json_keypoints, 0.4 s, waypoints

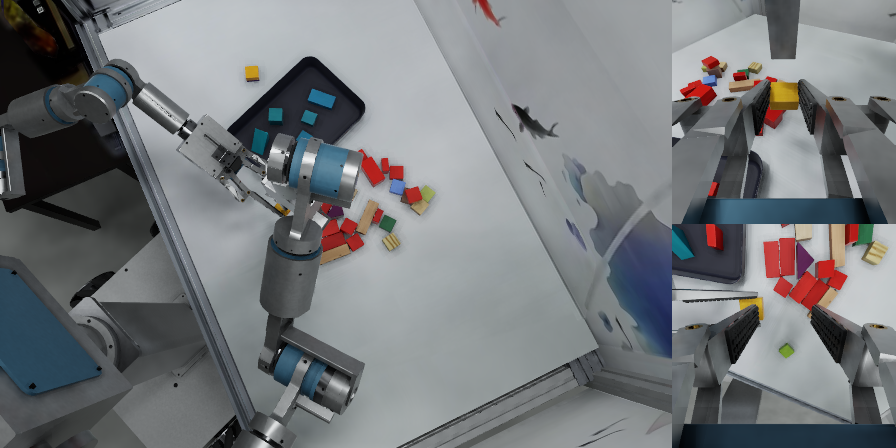R 454 -97 165, -1 0 -100, 17 -99 0, 54. L 444 -48 129, 14 -86 -50, -99 -17 1, 28. Camera 379 -265 1096, 11 12 -99, 70 -71 0
{"right": {"points": [454.2, -96.9, 285.2, 447.4, -60.2, 165.2, 459.8, -133.6, 165.1]}, "left": {"points": [427.5, 54.6, 188.4, 420.7, -52.0, 128.7, 468.3, -43.9, 128.4]}}

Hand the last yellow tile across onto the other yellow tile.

{"right": {"points": [454.7, -98.1, 287.6, 447.8, -60.5, 167.7, 460.5, -135.6, 167.6]}, "left": {"points": [426.7, 55.7, 189.5, 434.3, -48.6, 129.8, 454.0, -45.2, 129.7]}}
